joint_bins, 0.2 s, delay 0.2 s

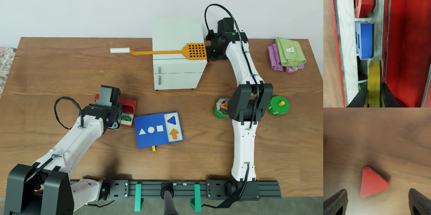R joints 3 153 144 -58 -3 -6, 600 -216 62, 38 6 -92, 16 -99 0, 59. L joints -11 84 44 -31 -6 -91, 297 218 73, 35 5 -94, 93 -16 33, 12. Camera 67 33 794, 34 -1 -94, 0 -100 1

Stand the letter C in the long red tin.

128 128 128 128 128 128 167 126 126 125 128 127 126 15
